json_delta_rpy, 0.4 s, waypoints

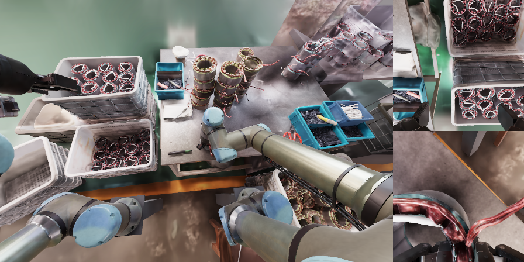R 318 -96 785, 0 0 -100, -71 70 0, 23. L 381 374 1167, 48 2 -87, -3 100 0, 88. Camera 73 7 1496, 42 -8 -90, -7 -100 5

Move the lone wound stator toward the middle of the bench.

{"right": {"position": {"x": -2.0, "y": -0.9, "z": -4.1}, "rotation": {"roll": -0.2, "pitch": 0.3, "yaw": 0.1}, "grip": 0.00}}
